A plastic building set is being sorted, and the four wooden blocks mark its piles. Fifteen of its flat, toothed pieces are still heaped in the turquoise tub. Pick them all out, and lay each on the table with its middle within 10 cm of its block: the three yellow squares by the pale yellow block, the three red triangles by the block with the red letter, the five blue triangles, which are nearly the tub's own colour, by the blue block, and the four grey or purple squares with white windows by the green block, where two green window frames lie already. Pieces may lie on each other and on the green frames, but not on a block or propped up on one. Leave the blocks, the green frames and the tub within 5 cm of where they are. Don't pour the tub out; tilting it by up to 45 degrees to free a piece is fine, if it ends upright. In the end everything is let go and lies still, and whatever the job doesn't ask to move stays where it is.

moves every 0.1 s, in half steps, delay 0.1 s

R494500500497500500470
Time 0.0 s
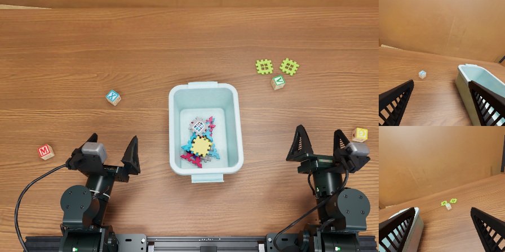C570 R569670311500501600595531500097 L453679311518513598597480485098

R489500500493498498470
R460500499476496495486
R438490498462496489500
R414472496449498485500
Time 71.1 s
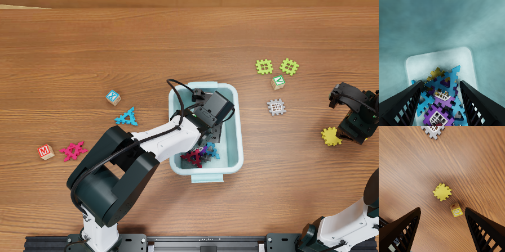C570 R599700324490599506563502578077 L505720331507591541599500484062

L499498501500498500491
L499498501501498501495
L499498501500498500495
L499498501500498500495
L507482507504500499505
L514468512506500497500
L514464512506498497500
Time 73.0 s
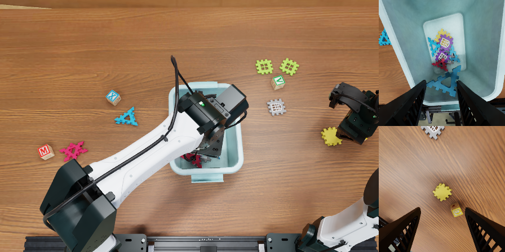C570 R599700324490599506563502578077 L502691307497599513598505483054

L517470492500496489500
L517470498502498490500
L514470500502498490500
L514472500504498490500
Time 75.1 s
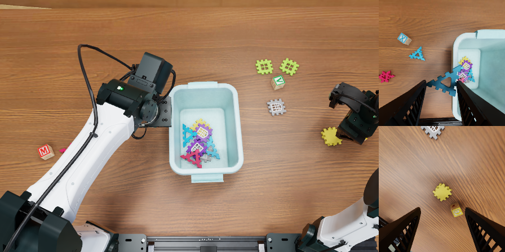C570 R599700324490599506563502578077 L469686330503594535600496502054

L372630548507506510500
L393646530498508510500
L436650506490510507500
L464644488486510505500
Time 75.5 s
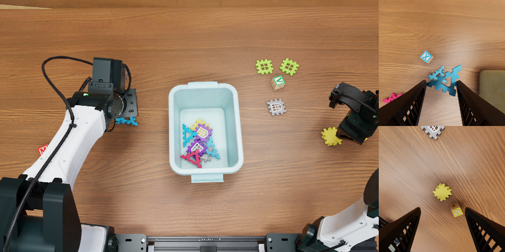C570 R599700324490599506563502578077 L449703341499589545600499506054

L485614478486510502500
L489594477486508502500
L489568477489506503500
L491554479489504503500
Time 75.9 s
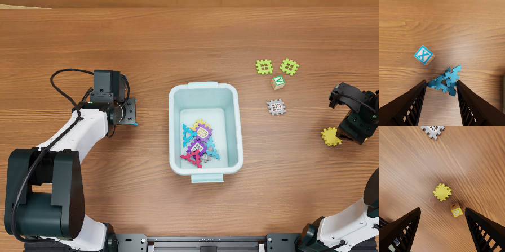C570 R599700324490599506563502578077 L449715341500590544600499503054

L489544477490502501500
L491540479490502501500
L491538479490502501500
L491538479490502501500
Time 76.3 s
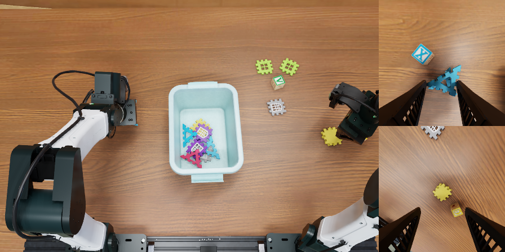C570 R599700324490599506563502578077 L449715341500590544600499502054

L491538479490502501500
L489538477489502503500
L492530480491502503500
L496516490
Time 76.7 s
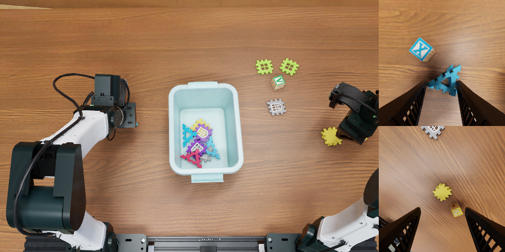C570 R599700324490599506563502578077 L448719339499591541600500502054

L497506497
hold
hold
hold
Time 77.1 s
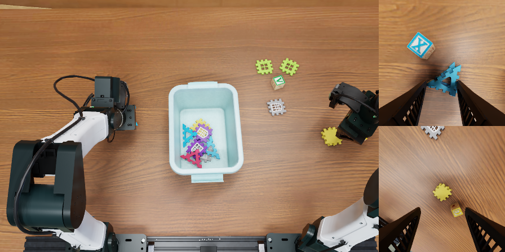C570 R599700324490599506563502578077 L448720339499592540600500501054

hold
L500500500500500500516
L500500500500500500516
L500498500500500500509
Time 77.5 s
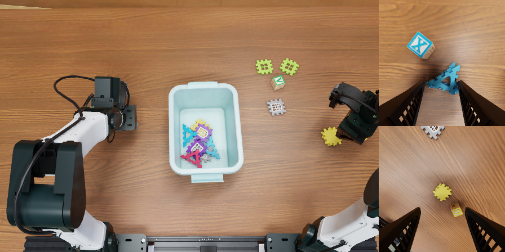C570 R599700324490599506563502578077 L447720339499592540600500501064

hold
L500482511503500500500
L501468521506500500500
L502460520
L502454523507500499500
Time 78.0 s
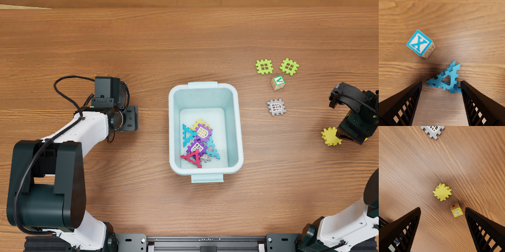C570 R599700324490599506563502578077 L447720338499592539600500501069

L521422510503500500500
L541392500498500504500
L580352485494498508500
L611330472490496510500
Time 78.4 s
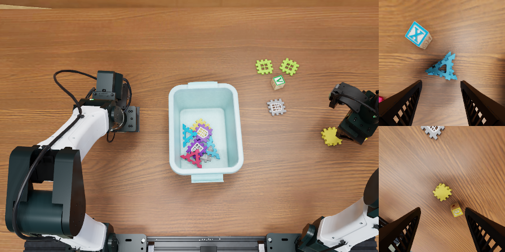C570 R599700324490599506563502578077 L453711332498597526600502497069

L628340458484490512460
L633356451483486514460
L636398445480482514460
L636440440476480515472
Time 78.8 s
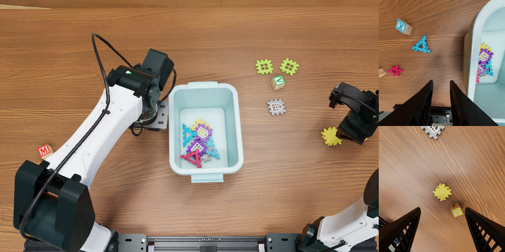C570 R599700324490599506563502578077 L476687319491599507599510491015

L627490437473480515486
L623518438476482512500
L590558447479482509500
L562582452481484509500
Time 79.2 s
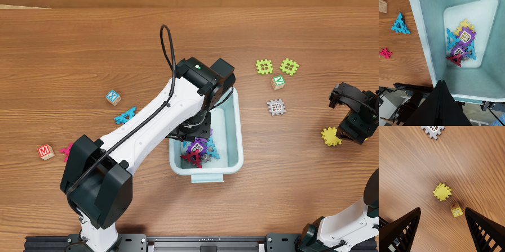C570 R599700324490599506563502578078 L495691308480597488598519491000

L532586470489486505500
L510584479494488506500
L505564485496492504500
L502548487498494504500
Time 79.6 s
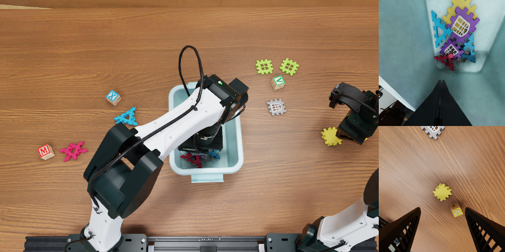C570 R599700324490599506563502578078 L498706306479596483598520495000

L503528489
L502516490
L503506492
L503504492
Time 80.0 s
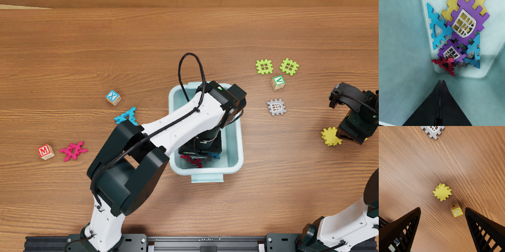C570 R599700324490599506563502578078 L498709305479596483598520496000

L503504492
L504502493
L504502493
L503502494
hold
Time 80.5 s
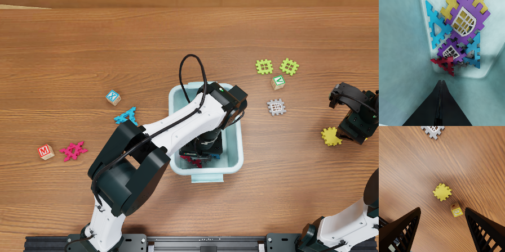C570 R599700324490599506563502578078 L499710305479596483598521496000

hold
hold
hold
L487512507500500500514
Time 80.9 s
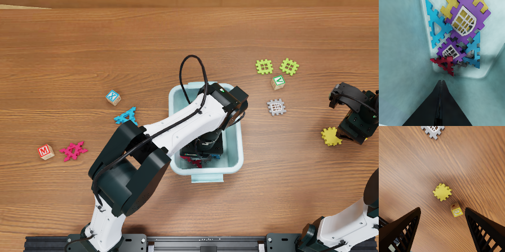C570 R599700324490599506563502578078 L499710305479596483598521497000

L474524514500496500506
L474536511
L481542509
L493536501499504501500
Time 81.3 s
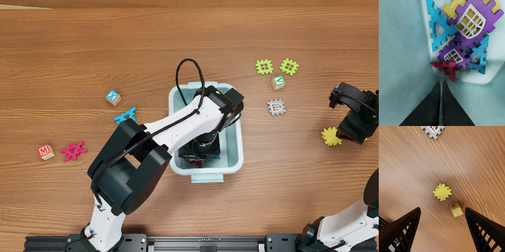C570 R599700324490599506563502578078 L497715305480596483598520499003

L500528494497508503500
L500512497499508501500
L500504500
hold
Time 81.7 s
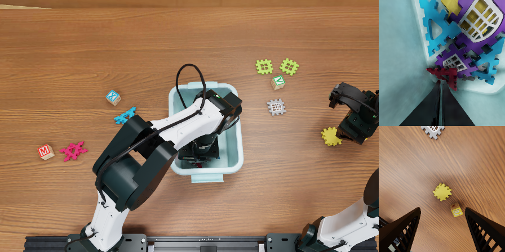C570 R599700324490599506563502578078 L497719305479596482598522499003

hold
hold
hold
hold
hold
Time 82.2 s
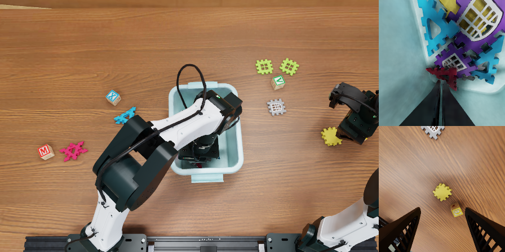C570 R599700324490599506563502578078 L497719304479596482598521497003

hold
hold
hold
hold
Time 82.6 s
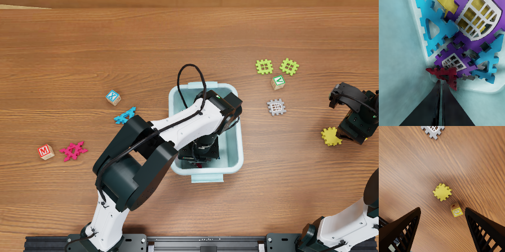C570 R599700324490599506563502578078 L497719304478596482598521496003

L499506501
L499514501
L497516500
L497518500
L499516501
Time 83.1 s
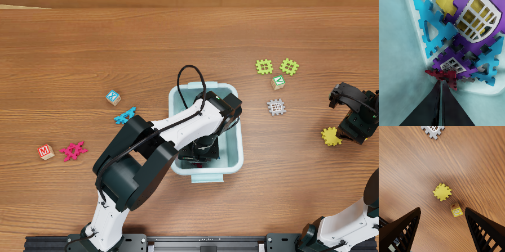C570 R599700324490599506563502578078 L497720305479596483598521496003

L501514504
L508514509
L514514514
L519514520
L522514523
L522514523
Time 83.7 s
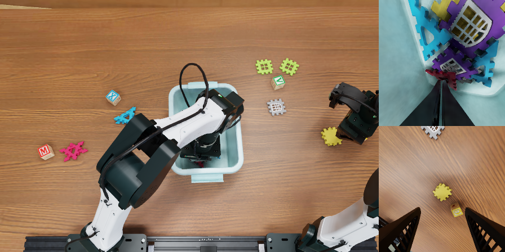C570 R599700324490599506563502578078 L499720306479596483598521496003

L522514523
L523514525
L524514522
L521514519
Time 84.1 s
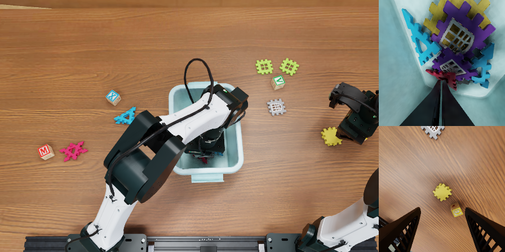C570 R599700324490599506563502578078 L501720309478596482598521496003

L518514516
L514514512
L510516507
L508516506
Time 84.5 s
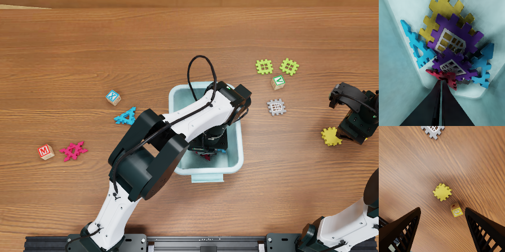C570 R599700324490599506563502578078 L503720311478596483598521496003

L507516504
L507510504
L507506504
L514488512500498497500
L521470519503498494500
L519454517503498494500
L514440512
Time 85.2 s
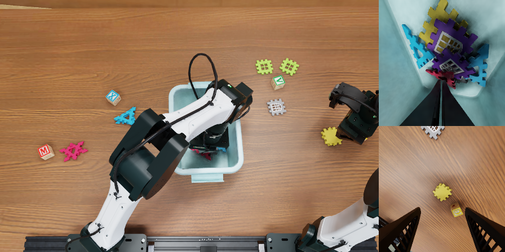C570 R599700324490599506563502578078 L504718312479596483598521496003

L512444510503502494540
L514448512506506492540
L514428512509526486532
L514404512512544480514
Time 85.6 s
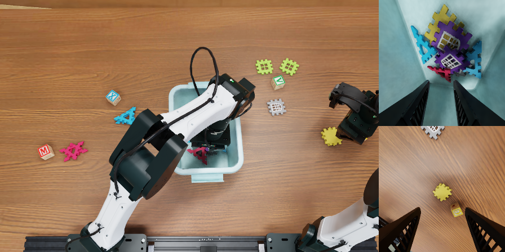C570 R599700324490599506563502578078 L504714312477596482597522493046

L511404509513566473506
L506416506512580472500
L500446503512592475500
L499470501510598476500
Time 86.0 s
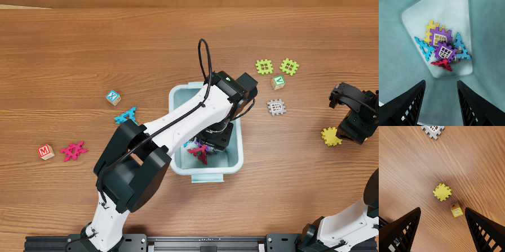C570 R599700324490599506563502578078 L505703312486599494591511459056

L494480506510598476500
L488476511510596476500
L493472510511598473500
L496472507511598473500
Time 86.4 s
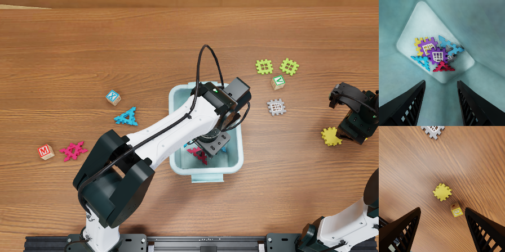C570 R599700324490599506563502578078 L504704313495600503566506425056

L501480501509600472500
L507488496508602470500
L509508495508600470500
L510524493508600470500
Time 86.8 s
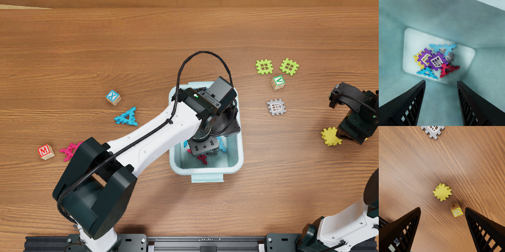C570 R599700324490599506563502578078 L504705315510599508525505403056

L507526490505588473500
L509520489503576475500
L519508488502556479500
L524500482500540483500
